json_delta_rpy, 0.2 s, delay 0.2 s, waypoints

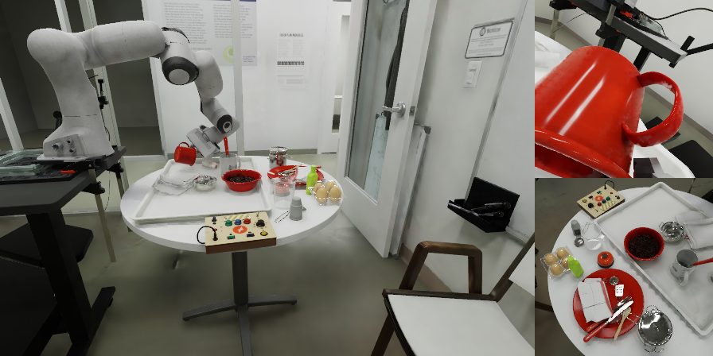R 309 314 92, -85 -26 -46, -47 77 43, 7. Camera 441 -1025 441, 18 92 -35, 98 -19 0

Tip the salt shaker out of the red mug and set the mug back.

{"arm": {"position": {"x": 5.5, "y": 1.7, "z": 3.6}, "rotation": {"roll": -1.7, "pitch": 3.8, "yaw": 0.4}, "grip": 0.00}}
